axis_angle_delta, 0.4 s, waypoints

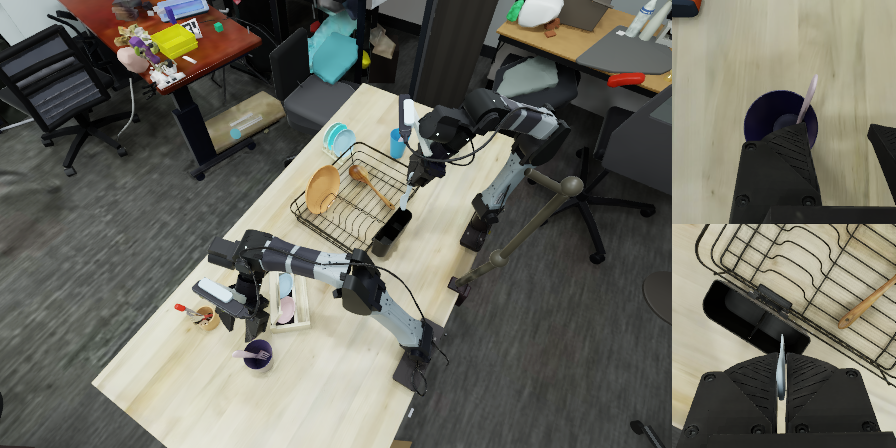R 232 -59 306, 42 22 -88, 47 -88 0, 5. L 407 490 172, -9 68 -73, 99 0 -13, 47. Camera 63 583 1060, 29 -46 -84, -85 -53 0

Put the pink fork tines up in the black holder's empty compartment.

right position: 0.0 0.0 0.0; gripper: 0.0
left position: -0.7 0.3 0.4; rotation: 0.68 0.71 0.20 2.6; gripper: 4.8
